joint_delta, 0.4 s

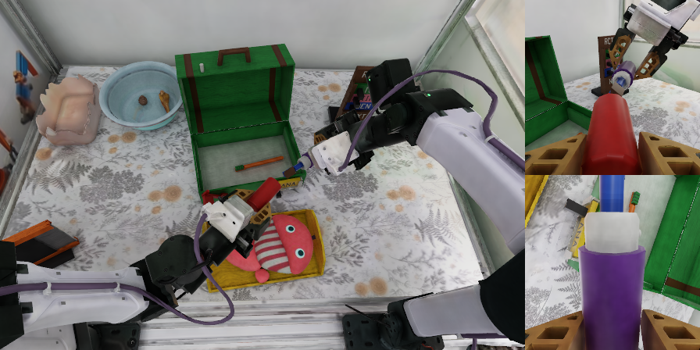R joints 10 89 75 -53 -25 -111, 339 -173 179, 26 48 -84, 74 47 49, 33. L joints -66 88 22 67 -22 2, 220 -27 188, 73 -68 0, -68 -73 0, 32. Camera -5 1 702, 48 -7 -88, -4 -100 6

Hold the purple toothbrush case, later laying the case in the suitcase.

R499498509494500505467 L500500500500500500468
